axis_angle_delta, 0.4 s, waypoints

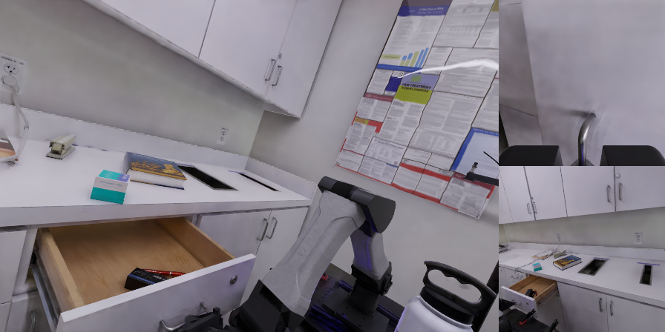R 235 357 -132, 90 -4 -43, 43 -1 90, 6. Camera -37 708 259, 59 -80 -12, -74 -59 31

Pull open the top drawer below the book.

position: -1.8 -0.4 0.1; rotation: -0.16 0.93 0.34 2.7; gripper: 0.0
